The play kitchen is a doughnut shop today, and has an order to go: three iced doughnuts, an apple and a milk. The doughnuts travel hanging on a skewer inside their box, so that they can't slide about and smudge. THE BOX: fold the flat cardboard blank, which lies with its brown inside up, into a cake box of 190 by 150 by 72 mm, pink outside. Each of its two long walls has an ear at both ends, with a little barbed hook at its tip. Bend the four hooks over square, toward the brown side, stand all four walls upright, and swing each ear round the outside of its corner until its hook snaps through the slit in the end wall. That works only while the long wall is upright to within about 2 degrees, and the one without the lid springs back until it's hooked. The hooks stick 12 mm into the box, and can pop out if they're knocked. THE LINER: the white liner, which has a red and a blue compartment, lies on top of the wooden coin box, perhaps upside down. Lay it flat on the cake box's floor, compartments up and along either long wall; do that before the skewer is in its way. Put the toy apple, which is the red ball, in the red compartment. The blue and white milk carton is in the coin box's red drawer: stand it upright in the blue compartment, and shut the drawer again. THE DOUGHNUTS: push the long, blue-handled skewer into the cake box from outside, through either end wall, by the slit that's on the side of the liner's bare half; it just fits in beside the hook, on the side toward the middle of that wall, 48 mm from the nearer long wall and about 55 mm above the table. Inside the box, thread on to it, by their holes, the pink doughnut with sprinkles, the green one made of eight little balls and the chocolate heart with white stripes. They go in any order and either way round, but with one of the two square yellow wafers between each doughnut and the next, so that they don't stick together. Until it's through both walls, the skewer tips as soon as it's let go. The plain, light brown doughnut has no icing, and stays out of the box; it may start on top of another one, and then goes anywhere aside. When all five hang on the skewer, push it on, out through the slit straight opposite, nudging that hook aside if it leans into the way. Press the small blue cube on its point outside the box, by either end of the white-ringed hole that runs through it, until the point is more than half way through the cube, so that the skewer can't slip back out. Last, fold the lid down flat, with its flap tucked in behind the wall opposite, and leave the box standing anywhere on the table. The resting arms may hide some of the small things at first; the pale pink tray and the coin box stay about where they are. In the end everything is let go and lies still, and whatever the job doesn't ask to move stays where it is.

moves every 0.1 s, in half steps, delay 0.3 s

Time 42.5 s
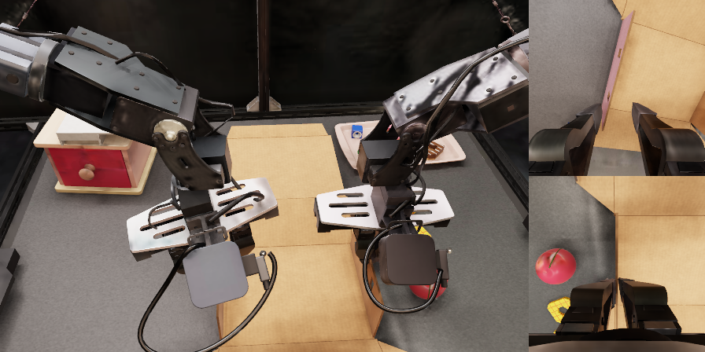C543 R533617334501600500600499505003 L487608324513599501594487533031

L505502462501468478500
L507506463501466478500
L507508463501466478500
L509508463501468478500
L507510463501468478500
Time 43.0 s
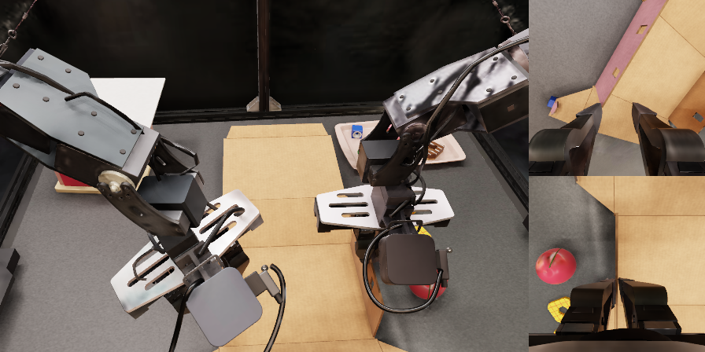C543 R533617334501600500600499505003 L487608316528596508577473558031

L507510463501468478500
L509514463503470478500
L506522467505470481500
L506526468504468483500
L506528468504468483500
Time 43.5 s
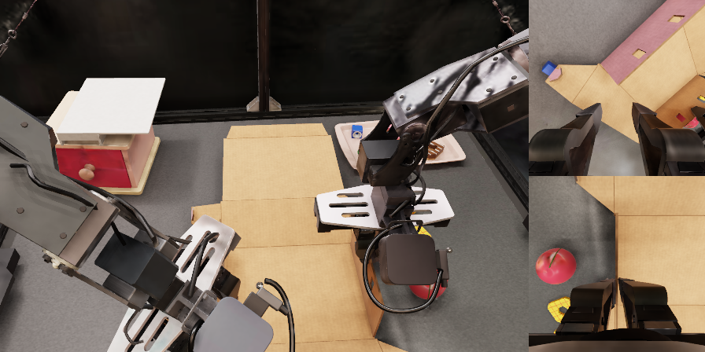C543 R533617334501600500600499505003 L489609308540590518550462578031

L507528471504468483500
L509528471505470481500
L513526472505468481500
L519532472505468481500
L523538475505468481500
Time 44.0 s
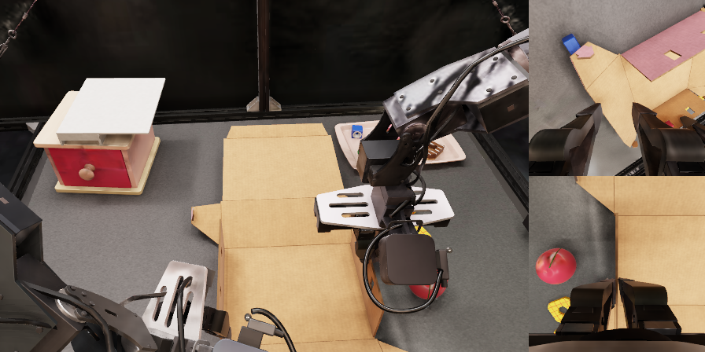C543 R533617334501600500600499505003 L489614301546583531521456588031

L532550496503482486500
L543558519504494493500
L534540521
L522520528
L512504528
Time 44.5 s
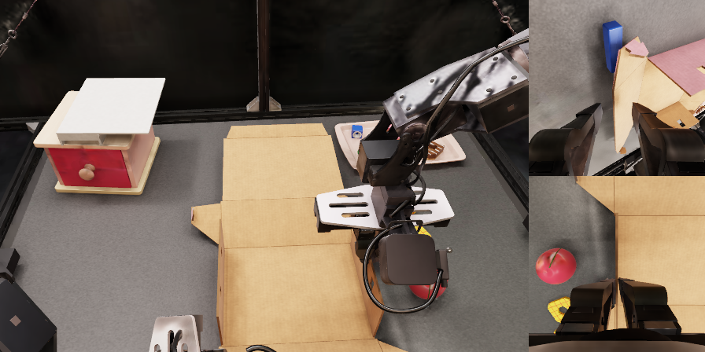C543 R533617334501600500600499505003 L492623296548577542496454589031

L506490526486500499500
L503476530474500498500
L504462532464500495500
L504462536462498495500
L503464540460498496500
